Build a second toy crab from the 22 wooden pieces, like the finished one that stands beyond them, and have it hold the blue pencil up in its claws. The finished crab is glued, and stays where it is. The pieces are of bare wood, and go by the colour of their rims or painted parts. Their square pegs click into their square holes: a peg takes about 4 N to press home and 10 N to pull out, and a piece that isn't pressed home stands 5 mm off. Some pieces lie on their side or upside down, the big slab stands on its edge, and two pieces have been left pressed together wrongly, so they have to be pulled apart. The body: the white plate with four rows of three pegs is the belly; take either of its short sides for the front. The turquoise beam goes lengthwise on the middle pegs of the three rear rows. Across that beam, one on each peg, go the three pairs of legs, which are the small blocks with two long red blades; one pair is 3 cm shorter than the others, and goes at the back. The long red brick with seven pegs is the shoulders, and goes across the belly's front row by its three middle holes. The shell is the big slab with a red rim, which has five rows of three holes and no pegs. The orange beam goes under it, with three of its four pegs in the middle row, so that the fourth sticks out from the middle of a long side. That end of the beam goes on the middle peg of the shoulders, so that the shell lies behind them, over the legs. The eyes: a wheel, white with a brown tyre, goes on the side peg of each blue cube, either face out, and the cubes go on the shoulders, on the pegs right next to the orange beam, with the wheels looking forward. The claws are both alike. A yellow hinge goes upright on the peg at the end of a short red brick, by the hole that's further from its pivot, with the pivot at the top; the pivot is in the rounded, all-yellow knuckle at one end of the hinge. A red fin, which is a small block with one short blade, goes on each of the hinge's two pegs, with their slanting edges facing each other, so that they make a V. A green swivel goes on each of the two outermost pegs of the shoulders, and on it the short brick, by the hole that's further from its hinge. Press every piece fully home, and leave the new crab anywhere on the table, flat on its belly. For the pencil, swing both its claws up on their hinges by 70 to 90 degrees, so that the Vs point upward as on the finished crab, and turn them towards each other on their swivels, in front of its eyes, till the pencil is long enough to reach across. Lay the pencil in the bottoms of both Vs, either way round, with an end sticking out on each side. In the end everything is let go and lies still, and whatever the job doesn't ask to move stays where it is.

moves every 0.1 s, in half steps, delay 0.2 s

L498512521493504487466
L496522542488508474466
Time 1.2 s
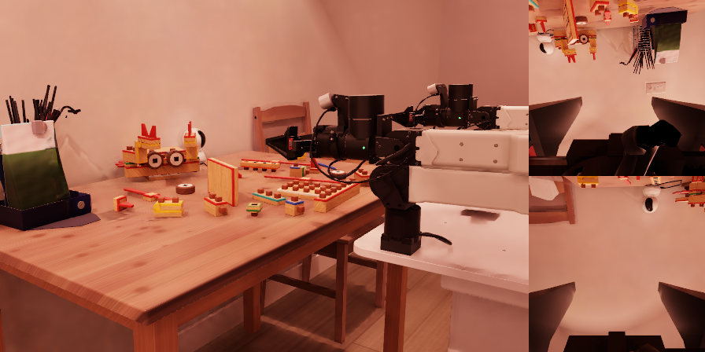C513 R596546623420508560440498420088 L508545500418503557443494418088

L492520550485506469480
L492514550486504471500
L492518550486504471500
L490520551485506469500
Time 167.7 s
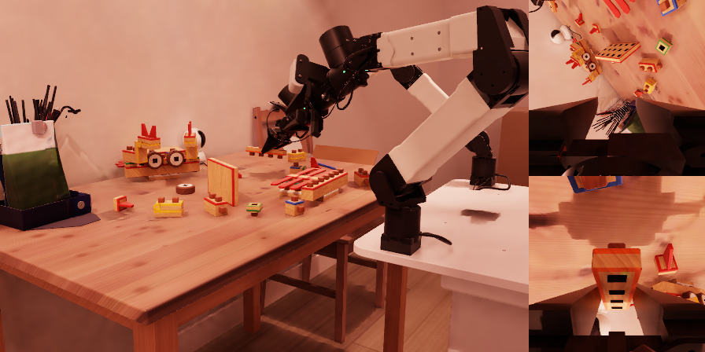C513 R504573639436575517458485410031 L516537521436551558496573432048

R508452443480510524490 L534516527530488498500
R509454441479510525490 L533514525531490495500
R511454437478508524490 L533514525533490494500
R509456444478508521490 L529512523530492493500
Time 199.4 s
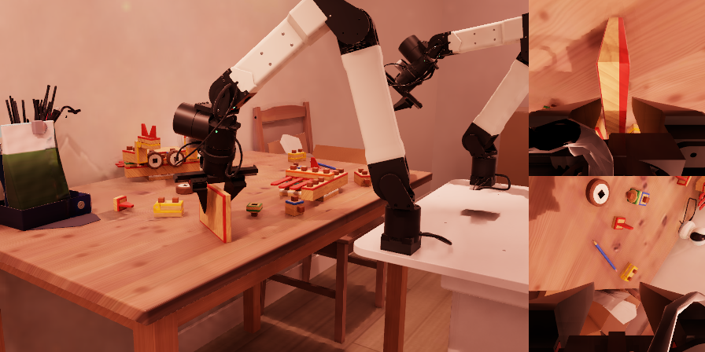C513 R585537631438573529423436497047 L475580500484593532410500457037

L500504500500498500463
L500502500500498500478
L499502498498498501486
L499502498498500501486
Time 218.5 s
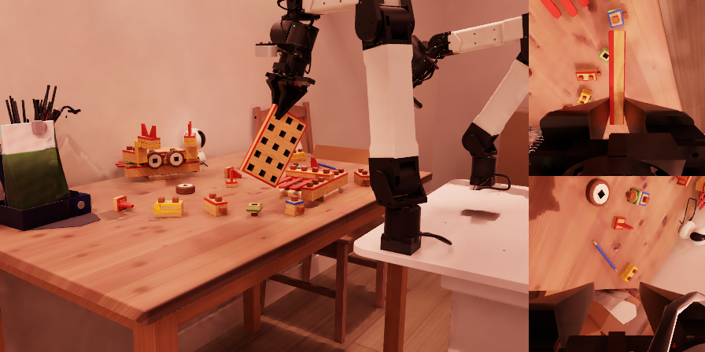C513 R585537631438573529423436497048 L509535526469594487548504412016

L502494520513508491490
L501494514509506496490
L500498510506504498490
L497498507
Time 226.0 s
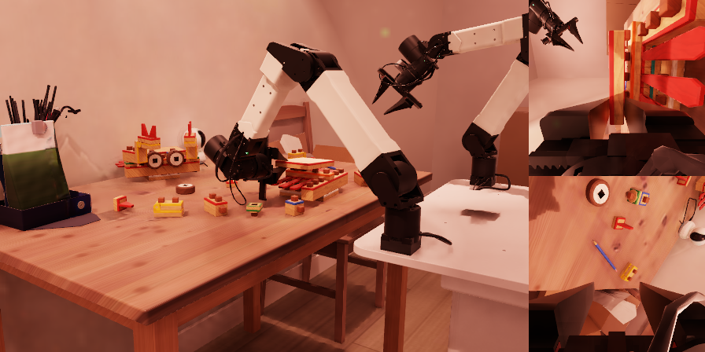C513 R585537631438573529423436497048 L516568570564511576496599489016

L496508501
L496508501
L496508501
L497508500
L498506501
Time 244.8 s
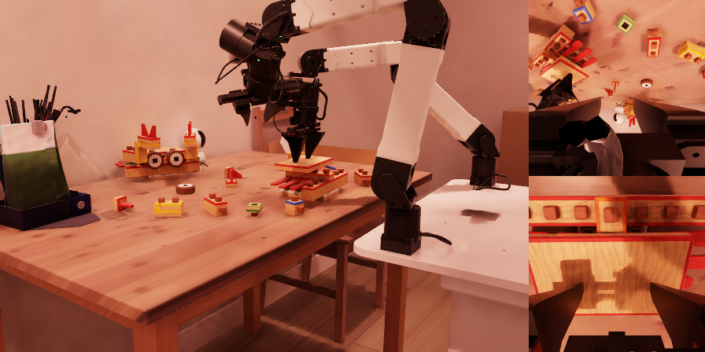C513 R528566576497600503450501414070 L497538520488573568408517466040

R498492504 L521530546511514457500
R498492504 L520530545511512457500
R497494502 L520530545508510457500
R496496501 L521528546508510457500
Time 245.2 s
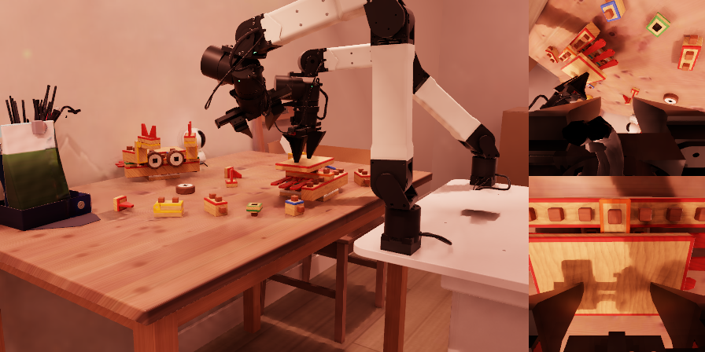C513 R529566577498600503450502413070 L500546529515568572414545476040

R497496500 L520528545510508456500
R497496500 L520528545509506454500
L517526544507506455500
L519526543507506455500
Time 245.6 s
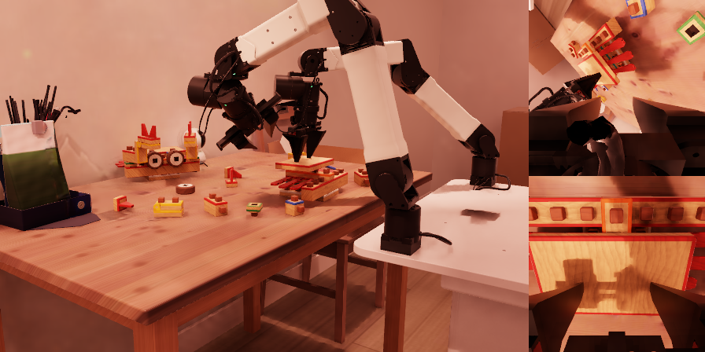C513 R529566577498600504450502413070 L502551537533560573425564481040

L519528543506504454500
L519526543505502452500
L517526544505502452500
L517526544505500452500
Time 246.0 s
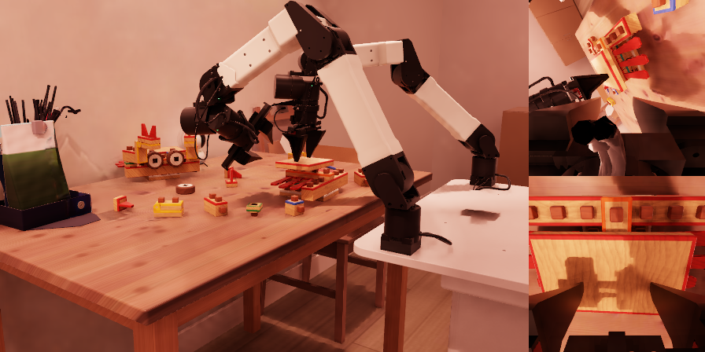C513 R528565577497600504450502413070 L504557546549546574445582486040

L517526544503498453500
L515524541503498456500
L510520535502498462500
L510516527501496467500
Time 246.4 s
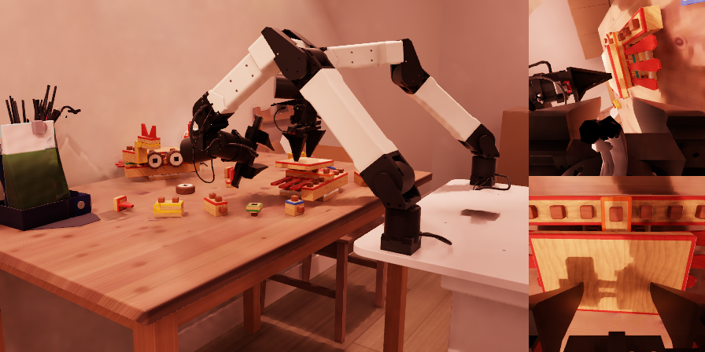C513 R528565577497600504450502413070 L506562554560530575468594488040

L508506514499496478500
L508506514501498484500
L508508514499498486500
L509510516499498486500
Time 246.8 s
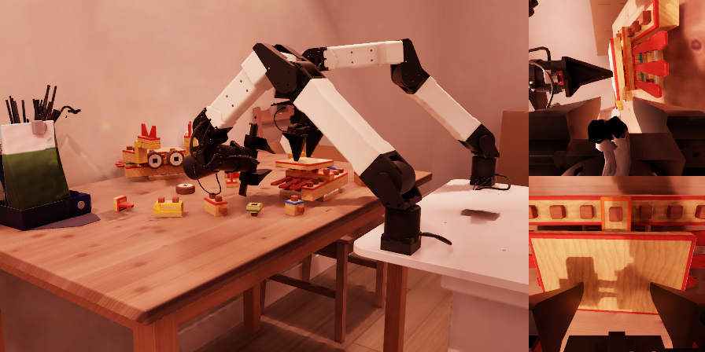C513 R528565577497600504450502413070 L507564559562520576484598488040

L509508516499498486500
L508510514499498486500
L508510511499498486500
L507510510501500487500
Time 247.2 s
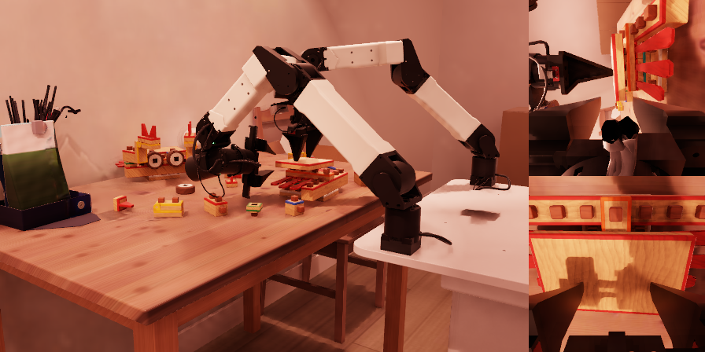C513 R528565577497600504450502413070 L508566562563516576489599488040

L505506506500500490500
L506504501500500493500
L504502499
L504502499
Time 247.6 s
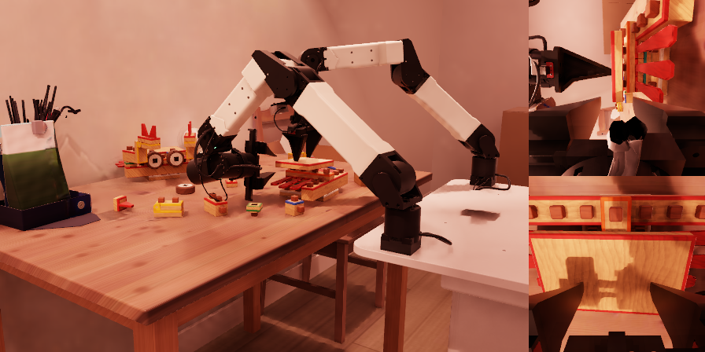C513 R528565577497600504450502413070 L509567563563514576493599488040

L504502499
L504502499
L504502499
hold
hold
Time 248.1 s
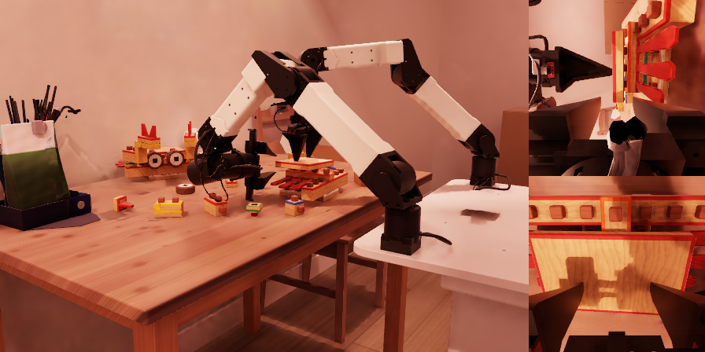C513 R528565577497600504450502413070 L509567563563513576495599488040

hold
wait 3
L517502520
L534504540
L530498548
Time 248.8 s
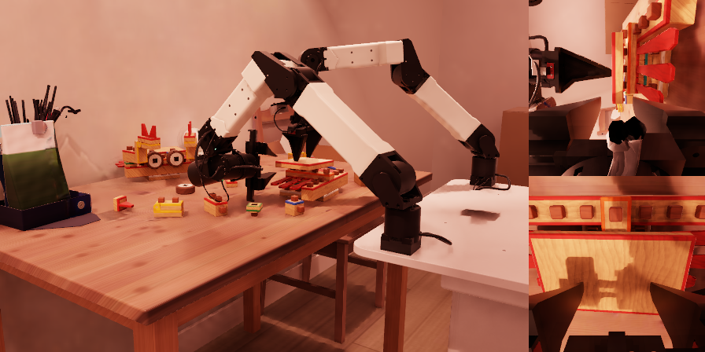C513 R528565577497600504450502413070 L510567563563512576496599487040

L516492543
L504496526
L498496518
L497496512
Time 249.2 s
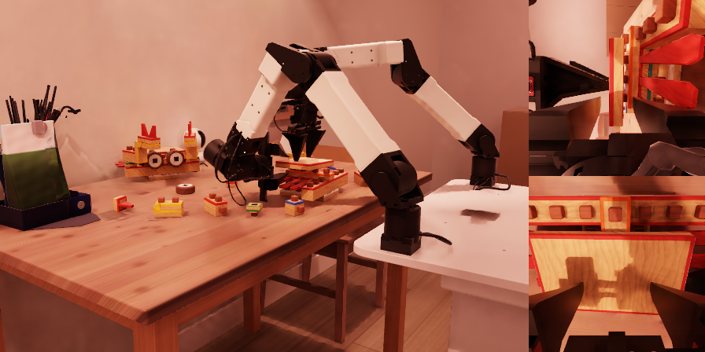C513 R528565577497600504450502413070 L517568570564512576497599488040

L497496510
L496498505500498503460
L496498505501498504460
L495498504501498504475
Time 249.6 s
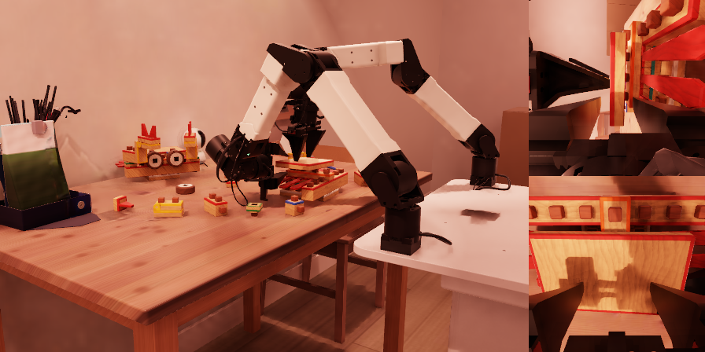C513 R528565577497600504450502413070 L517568571564512576497599487025

L495498504500498503486
L495498504500498503486
L495498504500498503486
R503490500 L497500502
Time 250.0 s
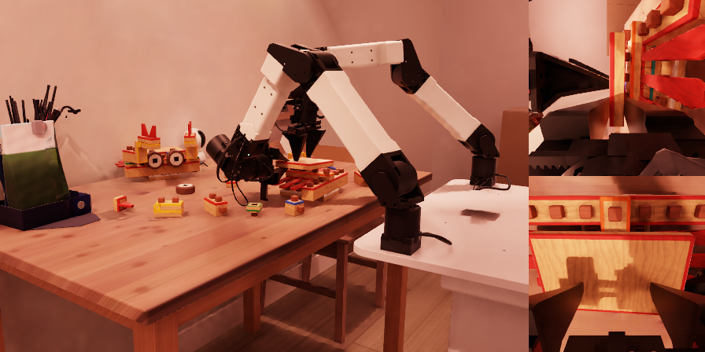C513 R528565577497600504450502413070 L517568571564512576497599488016

R503478500
R500482500
R503486500 L500496500
R504490499 L500494500
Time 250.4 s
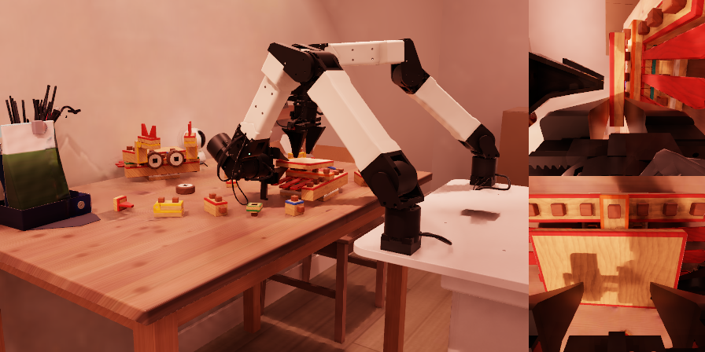C513 R528562577495600503450501413070 L517568572564512576496599487016

R503488500 L500494500
R503488500 L502492499
R503496500 L500492497
L501490494
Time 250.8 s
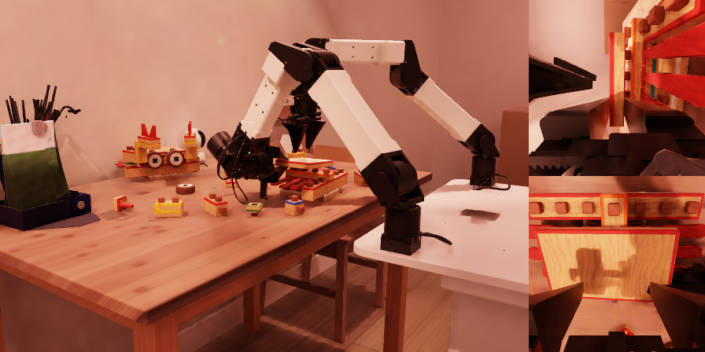C513 R528559577496600503450501413070 L517568572563514576495599487016

R501504502 L500486490
R500504500 L500486490
R500504500 L501488492
L504490492
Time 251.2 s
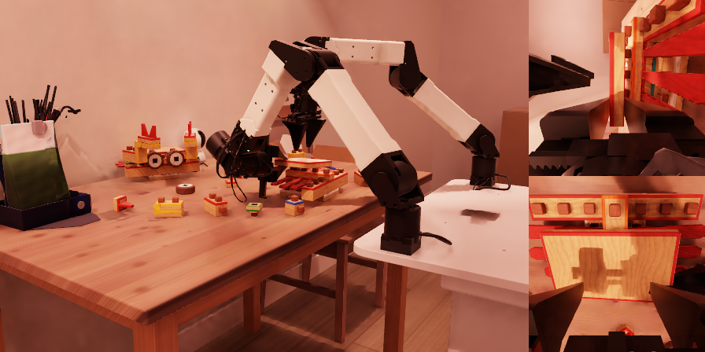C513 R528558577496600504450501413070 L516567572562515577495599485016

L505490494
L505490496505502496490
L505488496505502496490
L503488498505504496490
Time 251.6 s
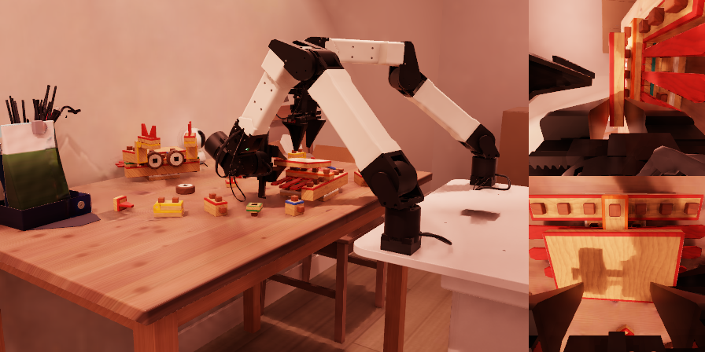C513 R528558577496600504450501413070 L516567571562515577494599485016

L505490496503504498490
L505494496
L503498498
hold
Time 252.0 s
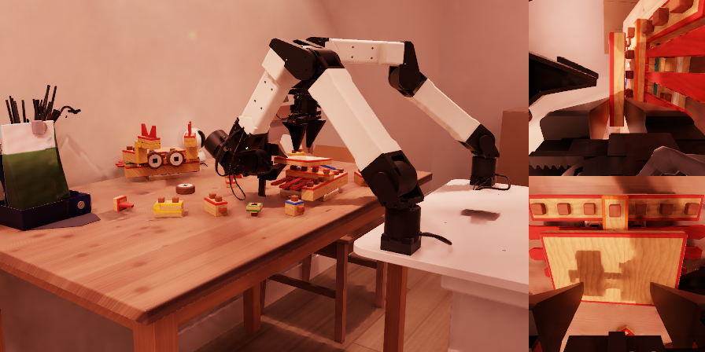C513 R528559577497600504450501413070 L516566571563514576495599486016

hold
hold
hold
L500502497
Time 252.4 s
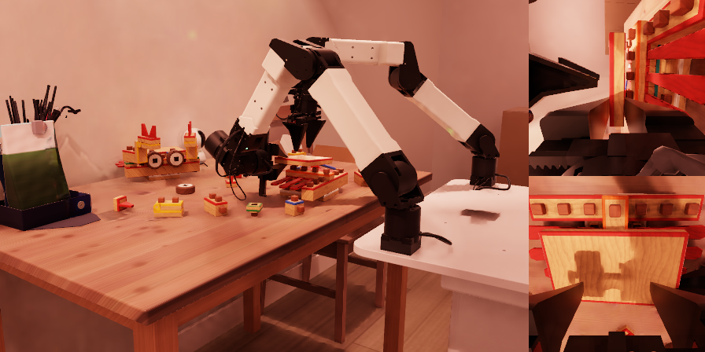C513 R528559577497600504450501413070 L516566571563513576495599487016

L499506496499502498490
L499506496
L500510497
L500510500
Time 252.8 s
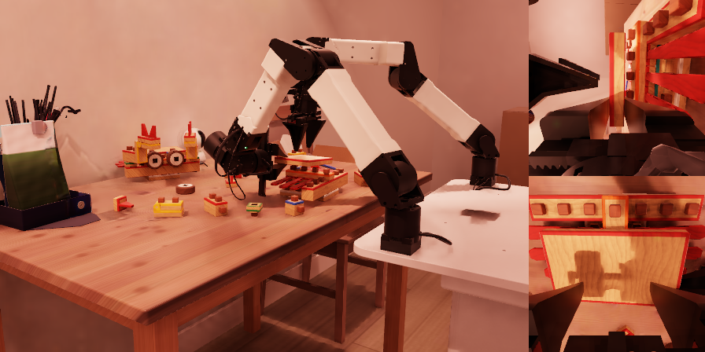C513 R528559577497600504450501413070 L516566570564513576495599487016

L500508500
L500508500
L500508500
L500510500
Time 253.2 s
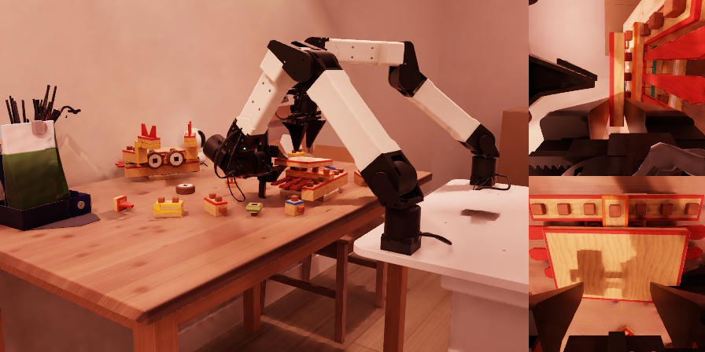C513 R528559577497600504450501413070 L516567570564513576495599487016

L500508500
L500510500
L500510500
L500508500
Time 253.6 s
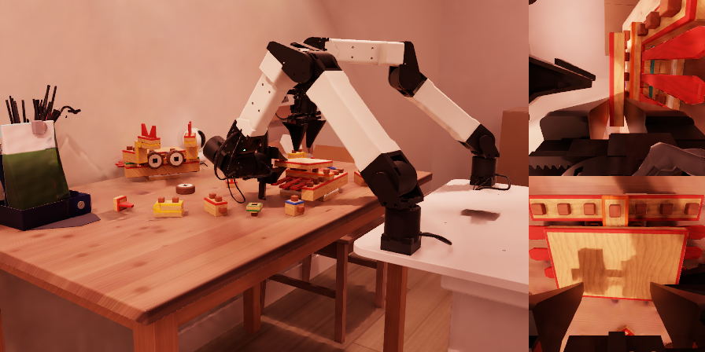C513 R528559577497600504450501413070 L516568570564513576495599487016

L500508500
L500508500
L500506500
L500506500
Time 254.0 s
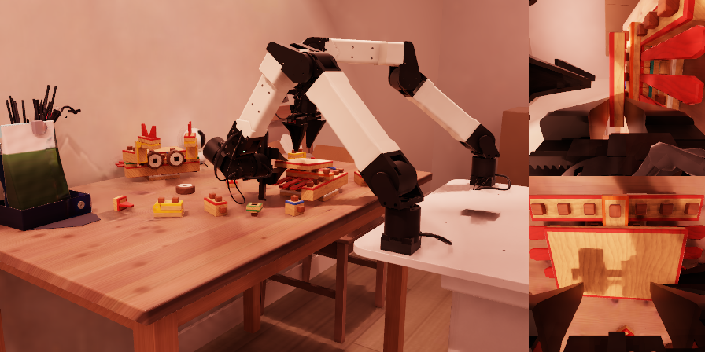C513 R528559577497600504450501413070 L516568570564512575495599488016

L498506501
L498506501
L498506501
hold
hold
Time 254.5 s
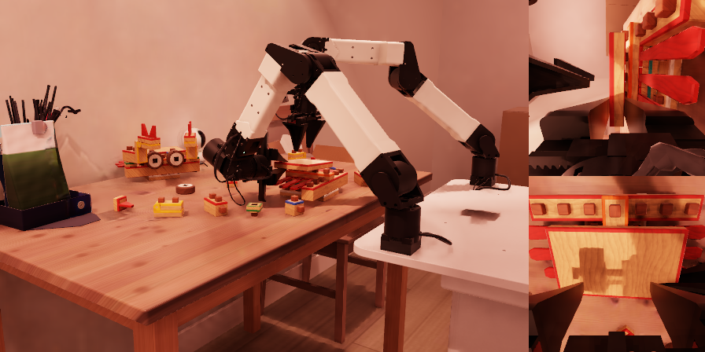C513 R528559577497600504450501413070 L516569570564512576496599488016

hold
L498502501498500501526
L498502501498500501526
L502500499501500502519
hold
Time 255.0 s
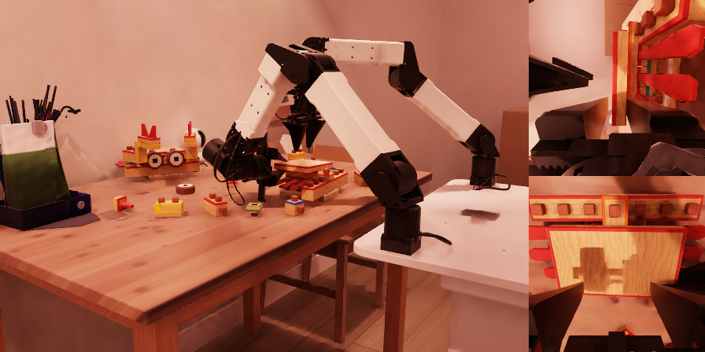C513 R528559577497600504450501413070 L516569570564513576495599487037

hold
hold
hold
L487494485
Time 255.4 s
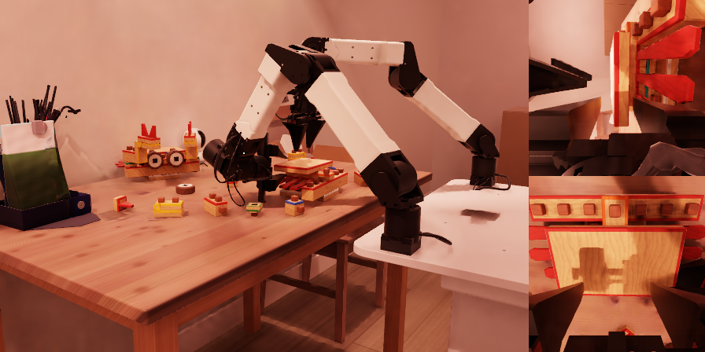C513 R528559577497600504450501413070 L516569570564513576495599487040

L472494468
L467498455
L475500449
R500518500 L484476455500502500500
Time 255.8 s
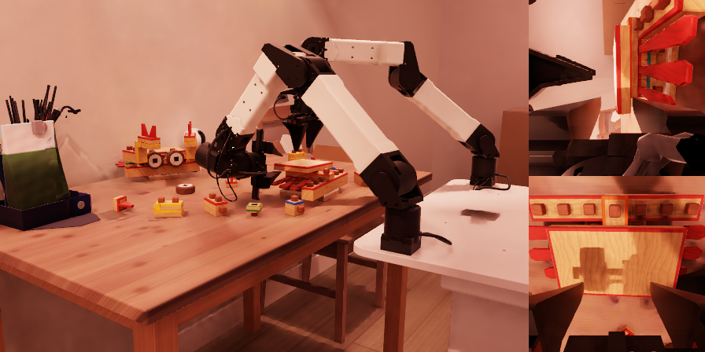C513 R528559577497600504450501413070 L511568568564514576493599488040

R498536501 L490454458
R494534502 L492454459501506519500
R492522503499500508500 L496466456499508530500
R492512503499500508500 L496472456499508540500
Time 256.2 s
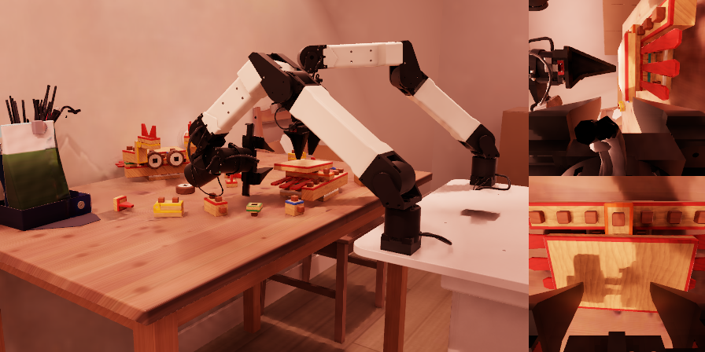C513 R530565577500600504450503413070 L507562560564515576491599488040

R491506501499500506500 L496474456499508540500
R493508500 L496478456499506540500
R496514501500500500500 L494478455498504538500
R497520502 L492476459497502540500
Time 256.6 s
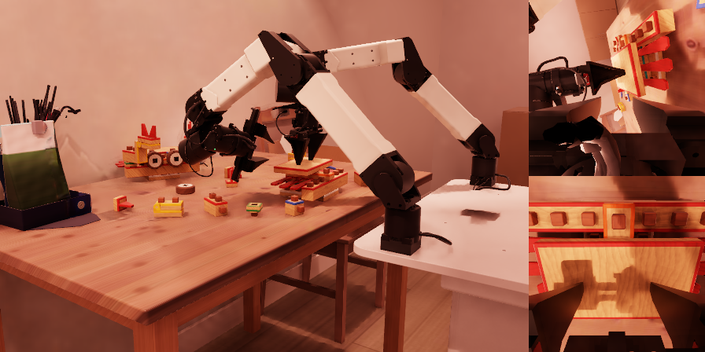C513 R530568577498600504450502413070 L506556550561532572464593489040

R498526501500500497500 L492478459497502540500
R498530501499500496500 L492478459495500541500
R501536502500500493500 L491478457495498541500
R503542500500500493500 L490476458495496541500
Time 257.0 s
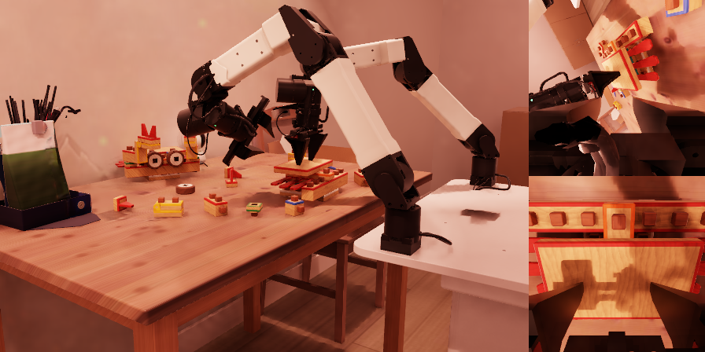C513 R530568577498600504450502413070 L504551543553547571443582488040

R503546500499500491500 L488476459494496539500
R504538502500500493500 L488476459493494537500
R504538502500500493500 L490476458494494536500
R498516501500500497500 L491476460495492538500
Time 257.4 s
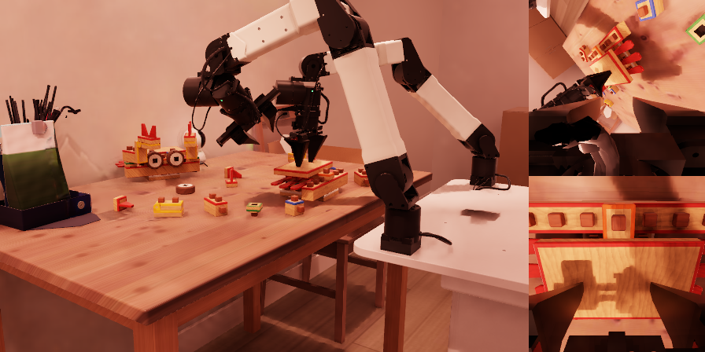C513 R530569577499600503450502413070 L502546534534563570422560484040

R496496501501500502500 L489476461494490539500
R494484502500500503500 L486474461494490539500
R492468503500500507500 L486474461493488537500
R496472501 L488476459493486537500
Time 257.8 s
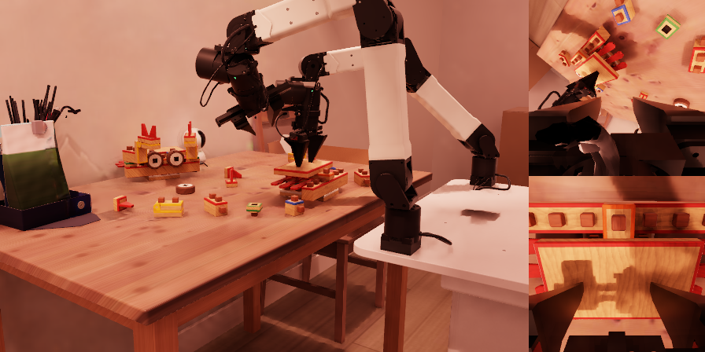C513 R530569577499600503450502413070 L501541527516571569412541478040

R498482501 L486474461494486536500
R498490501 L485472462494484536500
R498492501 L486472461494482536500
R498492501 L486472461494482536500
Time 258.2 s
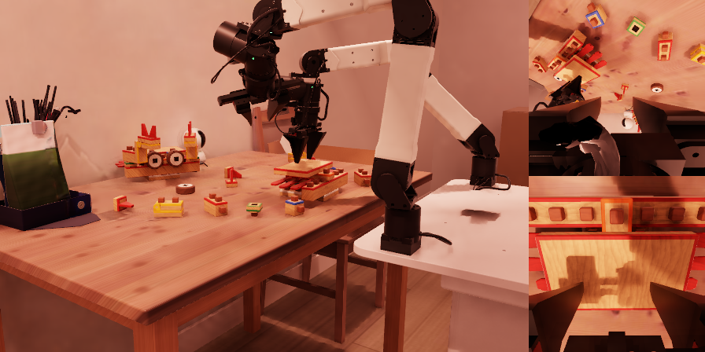C513 R529566577497600504450501413070 L499537519492575566406517470040

R500492500 L483472460496480535500
R500494500 L488482477499486523500
L490482480500488520500
L491482477498488521500
